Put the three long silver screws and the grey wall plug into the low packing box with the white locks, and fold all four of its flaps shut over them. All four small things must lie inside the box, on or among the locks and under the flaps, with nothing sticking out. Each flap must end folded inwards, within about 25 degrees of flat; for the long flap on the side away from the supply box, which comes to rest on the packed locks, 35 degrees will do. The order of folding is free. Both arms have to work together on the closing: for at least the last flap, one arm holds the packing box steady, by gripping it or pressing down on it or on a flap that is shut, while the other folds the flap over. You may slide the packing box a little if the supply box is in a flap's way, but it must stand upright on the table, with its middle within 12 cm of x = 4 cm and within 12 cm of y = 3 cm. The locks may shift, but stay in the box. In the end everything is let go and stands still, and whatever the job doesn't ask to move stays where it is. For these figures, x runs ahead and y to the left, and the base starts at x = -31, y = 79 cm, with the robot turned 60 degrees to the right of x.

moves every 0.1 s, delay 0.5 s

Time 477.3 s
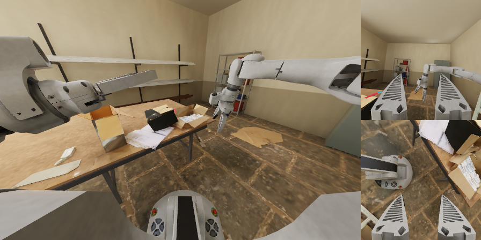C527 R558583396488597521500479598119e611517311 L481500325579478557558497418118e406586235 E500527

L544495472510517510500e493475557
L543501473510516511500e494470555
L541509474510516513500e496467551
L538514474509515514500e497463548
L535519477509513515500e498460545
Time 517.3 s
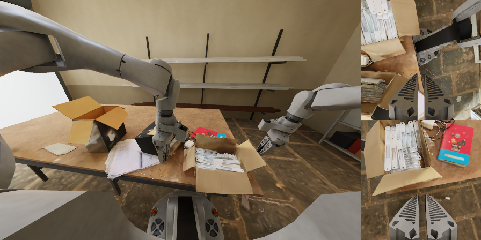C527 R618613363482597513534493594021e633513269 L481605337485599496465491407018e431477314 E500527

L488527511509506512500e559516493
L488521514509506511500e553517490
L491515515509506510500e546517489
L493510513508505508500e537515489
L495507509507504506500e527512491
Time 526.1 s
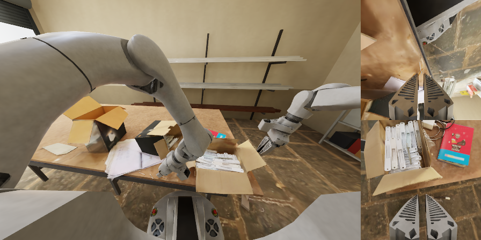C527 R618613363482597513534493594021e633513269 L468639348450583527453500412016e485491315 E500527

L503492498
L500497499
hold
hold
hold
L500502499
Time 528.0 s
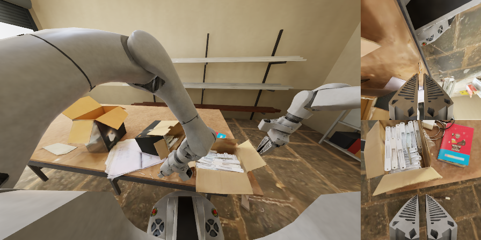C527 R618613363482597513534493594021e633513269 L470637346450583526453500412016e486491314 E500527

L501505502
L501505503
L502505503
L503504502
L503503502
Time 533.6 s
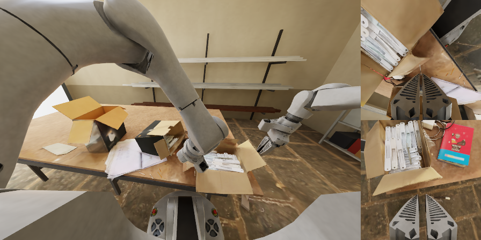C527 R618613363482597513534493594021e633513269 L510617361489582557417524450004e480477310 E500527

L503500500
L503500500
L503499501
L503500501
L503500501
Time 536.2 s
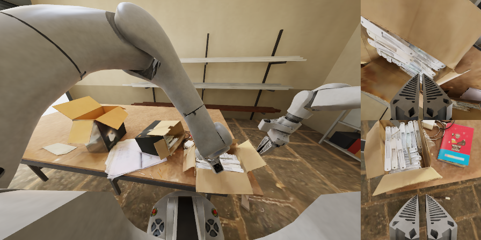C527 R618613363482597513534493594021e633513269 L536621365511579560410533473015e484481310 E500527

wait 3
L485489498501496504500e502489492
L455466493502489510500e503470476
L448458493504488511500e502465471
L472472501504494506500e501480483
L493490503
L500497501
L500498501
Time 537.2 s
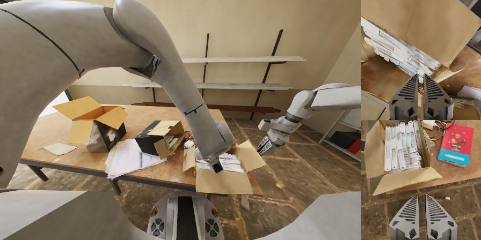C527 R618613363482597513534493594021e633513269 L527616362502580560410527466016e484479308 E500527

L500498501
L500498501
L500498501
L500498501
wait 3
L483509499498498501500e496502504
L438530491493492505500e487505514
L388554472485484509500e477511523
L368561448480480510500e470514528
L381552435480481508500e470514525
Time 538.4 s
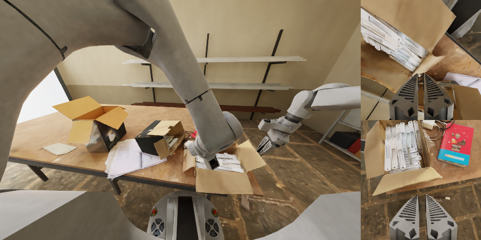C527 R618613363482597513534493594021e633513269 L520609363494578562410523462016e483472304 E500527

L424533446486487505500e478511517
L472515473494494501500e490506508
L495506491
L499503496
L498502496
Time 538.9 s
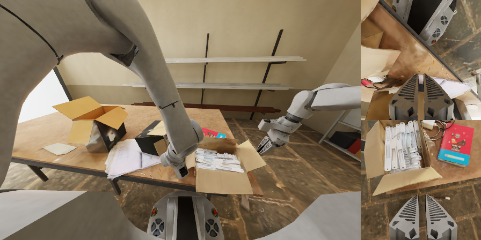C527 R618613363482597513534493594021e633513269 L467630348468587539422499437016e476475311 E500527

L498502496
L499502497
L499502497
L499502497
L499502497
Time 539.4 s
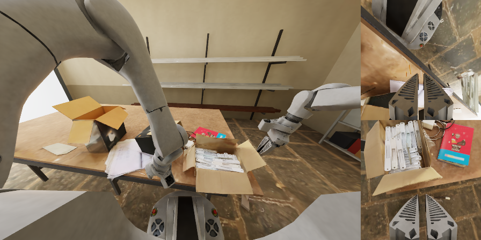C527 R618613363482597513534493594021e633513269 L461634342466588533425495434016e471477314 E500527

L499502497
L499502498
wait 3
L500503500
L501505501
L501506501
L501506501
L502504502
L501504502
L501504502
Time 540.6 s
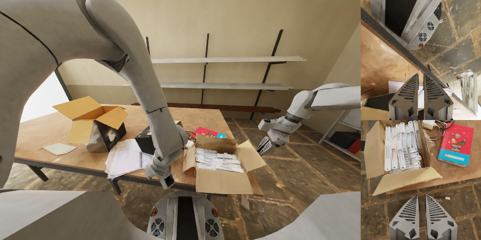C527 R618613363482597513534493594021e633513269 L460635341465588532426495433016e471478315 E500527

L501504503
L501504503
L501505502
L501504502
L501503502
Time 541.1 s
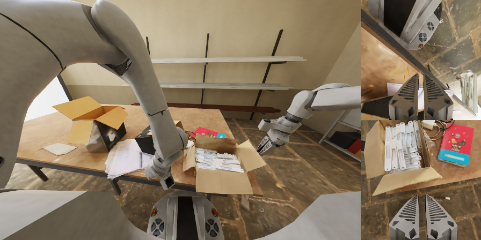C527 R618613363482597513534493594021e633513269 L460637341465588532426495433016e472480316 E500527

L501503502
L502503502
L502503502
L501503503
L501503502
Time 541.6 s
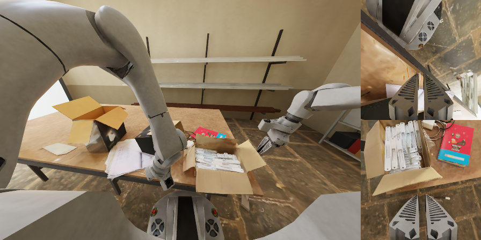C527 R618613363482597513534493594021e633513269 L459639342465588532426495433016e472482317 E500527

L502502502
L502502502
L502502502
L503502503
L505501504
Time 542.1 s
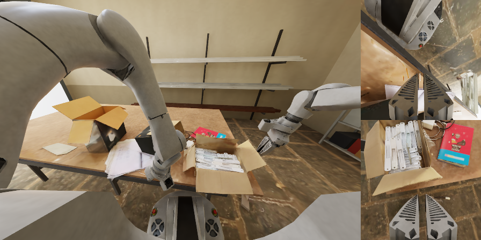C527 R618613363482597513534493594021e634513269 L459640342465588532426495433016e472483317 E500527

L500500500500500500500 B500500500
L500500500 B500500500
hold
hold
hold
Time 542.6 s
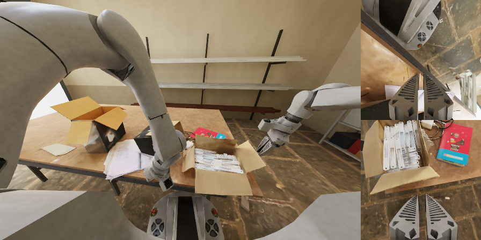C527 R619613363482597514534493594021e633513269 L458640342464588531426494433016e472483317 E500527

L501501500500501499500
L501501500
L501501500
L501501501500501499500
hold
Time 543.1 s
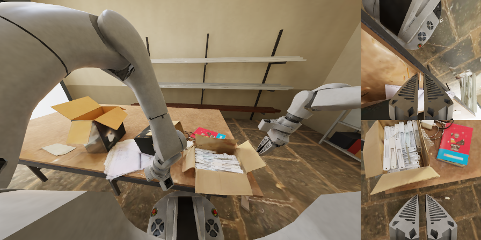C527 R618613363482597514534493594021e633513269 L458639342464588531426493433016e472483317 E500527

L502501501
L502501501
L502501501
L501501501
hold
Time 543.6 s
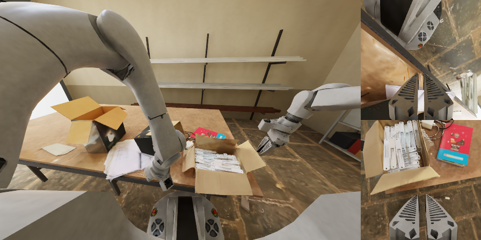C527 R618613363482597514534493594021e633513269 L458640342465588532426494433016e472483317 E500527

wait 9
L501501501500502499495
L501501501500502499495
L502500500500501499495
L503500501500501499495
L502500501500501499495
L501499501500500500495
hold
L501499502
hold
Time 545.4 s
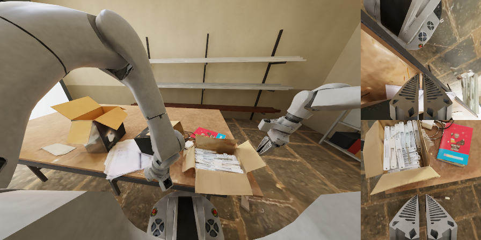C527 R618613363482597514534493594021e633513269 L458640342465588532425495434006e471483317 E500527

L503494499500500500507
L505489497
L503487494
L501489496
L498494499
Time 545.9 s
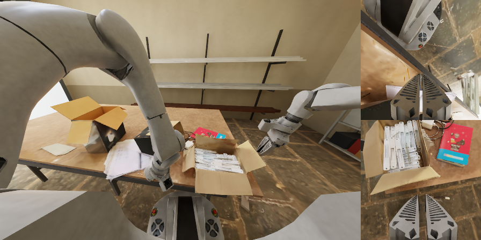C527 R618613363482597514534493594021e633513269 L459640342465588532425495434004e472482317 E500527

L497497500
L498498500
L498499500
L498499500
L498499500
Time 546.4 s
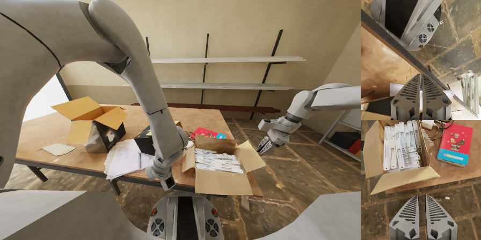C527 R618613363482597514534493594021e633513269 L461636340466589532425495434004e471479315 E500527

L498499500
L498499500
L498499500
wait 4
L515498506501502496500e498496498
L553491521502508489500e497484491
L596477534502516482500e497472481
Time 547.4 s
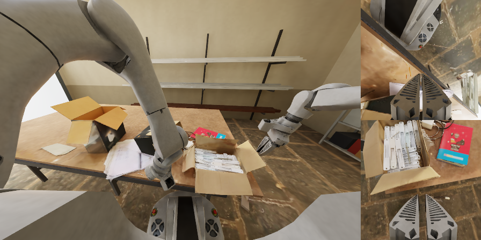C527 R618613363482597514534493594021e633513269 L461635340465588532425495434004e471477314 E500527

L619457540503522480500e496463473
L616443534504525483500e495463470
L593443522505524488500e495469472
L557459512504516494500e497480480
L522481506502507498500e499491491
L506495503
hold
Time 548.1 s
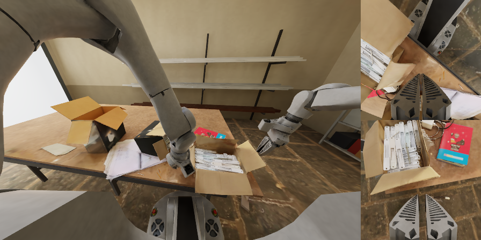C527 R618613363482597514534493594021e633513269 L506620353501592540411519459004e470467307 E500527

hold
hold
hold
hold
hold
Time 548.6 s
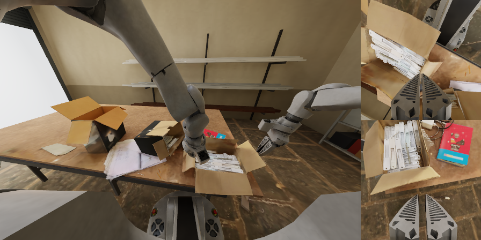C527 R618613363482597514534493594021e633513269 L520610356512590542407525473004e469460300 E500527

hold
L516512497497505499500e503510510
L543532491491514499500e511528525
L545540485489515500500e513534528
L522526487494508500500e508521516
L504511493
L499503498
L499502499
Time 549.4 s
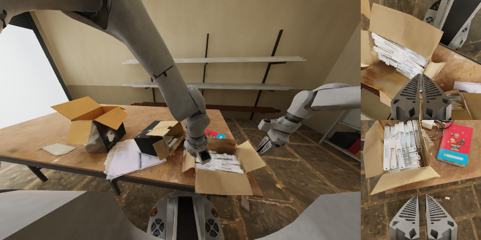C527 R618613363482597514534493594021e633513269 L529614356517591537405525481003e470463302 E500527

L499502499
L499502498
L499502498
L499502499
L499502499
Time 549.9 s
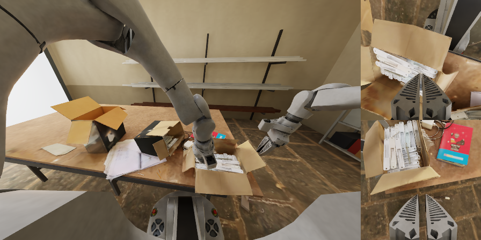C527 R618613363482597514534493594021e633513269 L535620353519593531404524487003e473469308 E500527

L499502498
L499502498
L499502499
L499502499
L499502499
L499502498499499500515
L499502498499499500515
L499501499499500500509
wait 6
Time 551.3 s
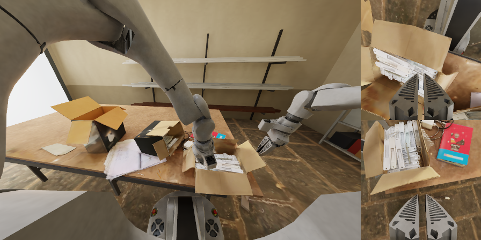C527 R618613363482597514534493594021e633513269 L535621352519593530404524487016e472469308 E500527

hold
L495497504501498501500e498499500
L483488515501495502500e489493499
L467475527502491502500e476486497
L450461536502487503500e463479493
L437451537502484503500e453475487
L430443533501481502500e444474482
L425439524500480501500e437476475
L425439513499480499500e433481469
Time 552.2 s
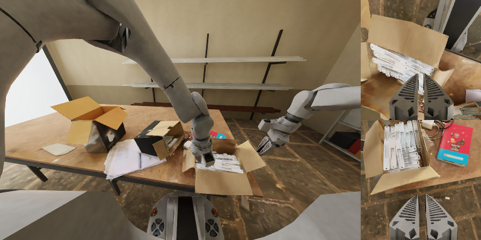C527 R618613363482597514534493594021e633513269 L528617358515594532404522480016e466467307 E500527

L430442501497481497500e432487464
L438447490496483495500e434494461
L447454482496486494500e439501460
L458462477496488494500e445507462
L468469476496491494500e453512467
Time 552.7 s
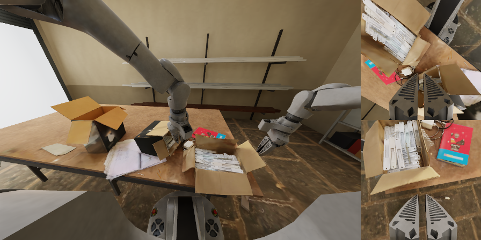C527 R618613363482597514534493594021e633513269 L490591371499594534415517450016e440458298 E500527

L477477478496493494500e462513472
L486483482497496495500e473511478
L493489489499498496500e484507486
L498495495e493503493
L501497498
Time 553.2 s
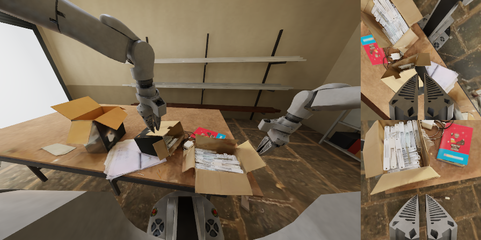C527 R618613363482597514534493594021e633513269 L464571361498597524432516429016e413457283 E500527

L502498499
L501499500
hold
hold
hold
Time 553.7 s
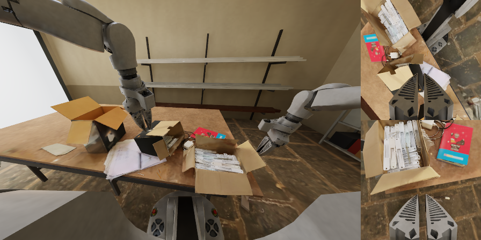C527 R618613363482597514534493594021e633513269 L459566356503598521436518425016e403462277 E500527

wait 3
L500507501499499500500e501501505
L497526504497497499500e499509517
L491553508494495498500e495521531
L484578506492492498500e492533541
L479596498490490499500e491542544
L475605488489490500500e491549542
L473605478489491501500e491552536
L474596470490492501500e491549528
L478577469492493502500e493541519
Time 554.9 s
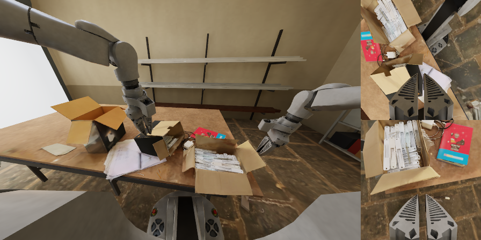C527 R618613363482597514534493594021e633513269 L457583359503599516440515421016e401469284 E500527

L485548478495496502500e496526511
L493521489497498501500e498512504
L496506498
L497502501
L498502501
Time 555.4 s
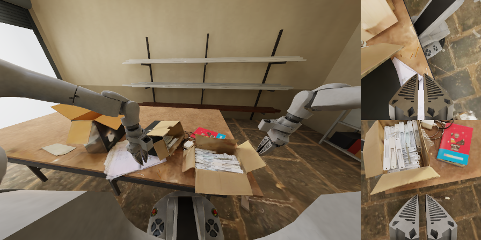C527 R618613363482597514534493594021e633513269 L445629350500600502451502413016e398488300 E500527

L498502501
L498501501
hold
hold
hold
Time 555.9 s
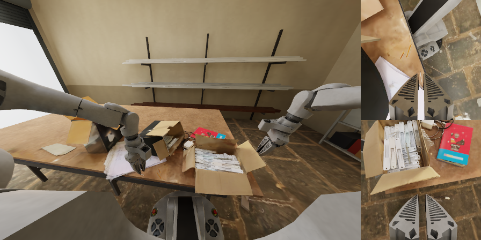C527 R618613363482597514534493594021e633513269 L443634348500600499452499412016e397493302 E500527

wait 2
L499504501
L500506501
L500506502
L500505502
L500504501
L501504501
L501505501
L501505501
L501505501
L501505501
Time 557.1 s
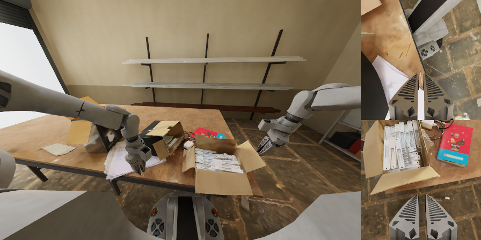C527 R618613363482597514534493594021e633513269 L443636348499600499453499412016e398494303 E500527

L500504501
L500503501
L501503501
L501504500
L501504501
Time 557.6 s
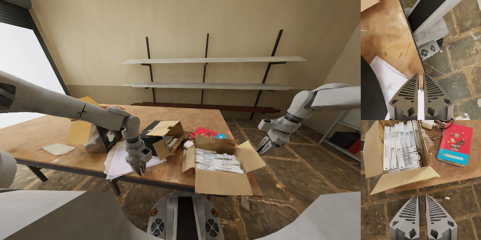C527 R618613363482597514534493594021e633513269 L443639348499600499453499412016e398495304 E500527

L500503501
L501503501
L501502500
hold
hold
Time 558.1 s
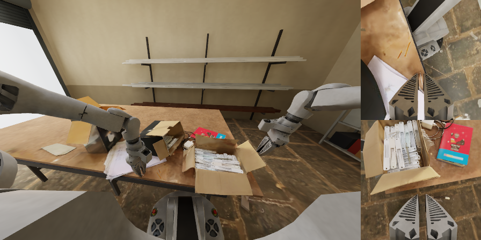C527 R618613363482597514534493594021e633513269 L443640348499600499453499412016e398496305 E500527

hold
L501501501501500499495
L501501501501500499495
L500501500500500500495
L500501499500500500495
L500501499500500500495
L500501499500500500495
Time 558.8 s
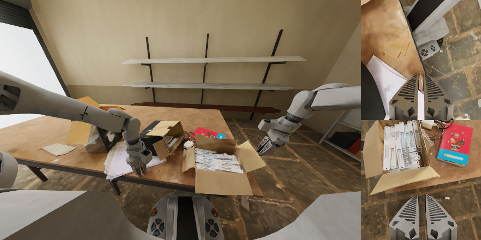C527 R618613363482597514534493594021e633513269 L443641349500600499453499412014e399496305 E500527

L501500499
hold
hold
L500494499500501500507
L500488498
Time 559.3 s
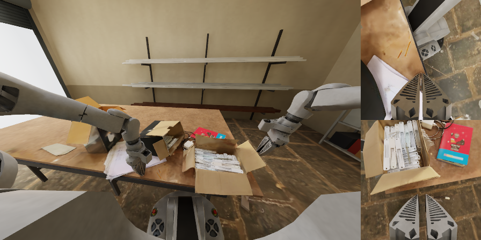C527 R618613363482597514534493594021e633513269 L443641349500600500453500412003e398496304 E500527

L502485499
L502487500
L501492500
L502497499
L502499498
L502500498
L502500498
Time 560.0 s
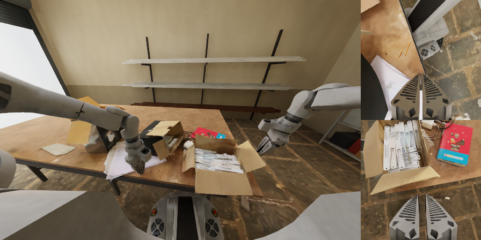C527 R618613363482597514534493594021e633513269 L442636348499600500453500412003e397495303 E500527

L502499498
L502499499
L502500499
L502500499
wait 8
L502492503e500496498
L508470510502501499500e500485492
L514443518505504498500e499472483
L519421522507506498500e499463473
L520408519509507498500e499460466
L518407512510508499500e498461461
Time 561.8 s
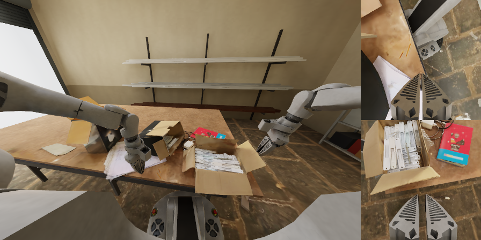C527 R618613363482597514534493594021e633513269 L443635348500600500452500412003e397491300 E500527

L513414505509508501500e499467461
L509431501508507501500e499476467
L505457499505504501500e499486478
L502481500e499494490
L500495500
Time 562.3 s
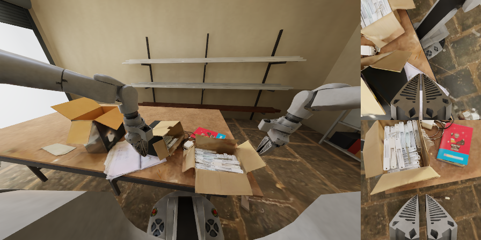C527 R618613363482597514534493594021e633513269 L452598354504599510444510418003e397479290 E500527

hold
hold
hold
L502501502501500501500e502499503
L511503509501502502500e513493514
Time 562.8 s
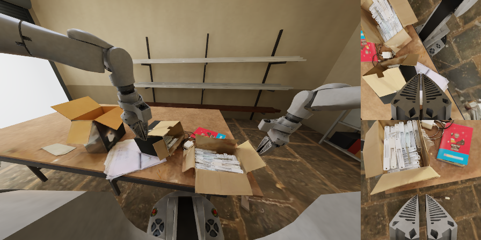C527 R618613363482597514534493594021e633513269 L455579354503599516438515423003e397470281 E500527

L525509516502505504500e528487529
L543518517502508506500e541487543
L563528510500511505500e552493553
L579539498498513503500e559502556
L589543485498515500500e560510553
L588543473496515498500e555517545
L573536468496512498500e546518535
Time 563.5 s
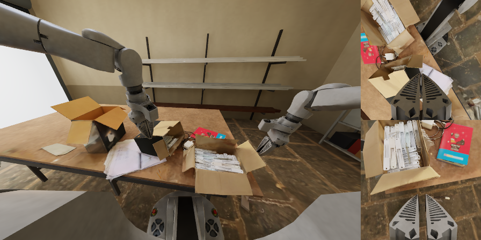C527 R618613363482597514534493594021e633513269 L466580360500598521432516428003e407467289 E500527

L547524476497507498500e530514521
L518512489498502499500e513507510
L504504499
L501501502
L501501502
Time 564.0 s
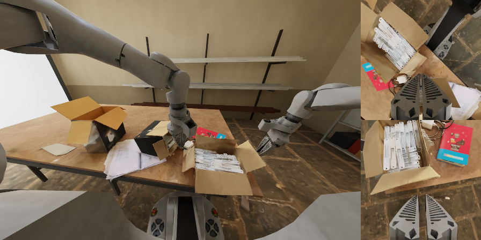C527 R618613363482597514534493594021e633513269 L508596352506598518417515447003e430468309 E500527

L501501502
hold
hold
L507507506501499499500e507505505
L524523518503496498500e523517517
L542542528505494496500e541532527
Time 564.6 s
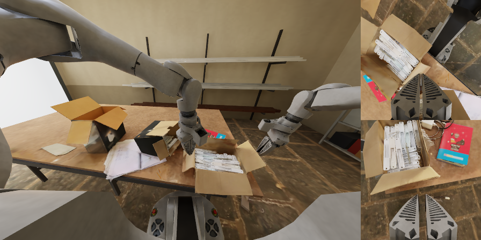C527 R618613363482597514534493594021e633513269 L512599349507598516416515448003e438472314 E500527

L552554529506494495500e550543528
L549552522506495495500e548544522
L534537511504497497500e534533513
L514518502e516516506
L504505500
hold
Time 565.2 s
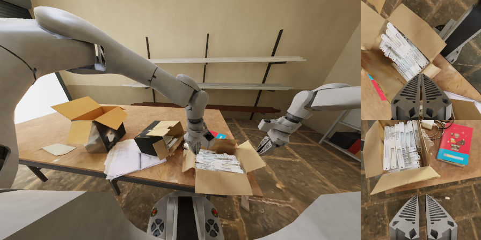C527 R618613363482597514534493594021e633513269 L528612360512596524422524443003e447480320 E500527

L501499502
L501499502
L501499502
hold
hold
